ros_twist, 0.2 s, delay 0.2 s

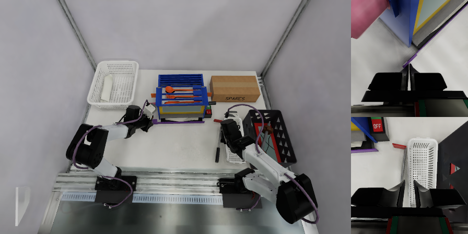R 243 -256 75, 70 -11 -70, -5 -99 11, 25. L 330 158 30, 58 -52 -63, -65 -76 3, 0. Camera -171 2 960, 51 2 -86, 3 -100 0

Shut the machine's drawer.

right_twist: {linear: {x: 0.003, y: 0.002, z: -0.021}, angular: {x: 0.00, y: 0.00, z: 0.00}}
right_gripper: {position: 0.025}
left_twist: {linear: {x: 0.026, y: 0.002, z: -0.001}, angular: {x: 0.00, y: 0.02, z: 0.00}}
left_gripper: {position: 0.000}
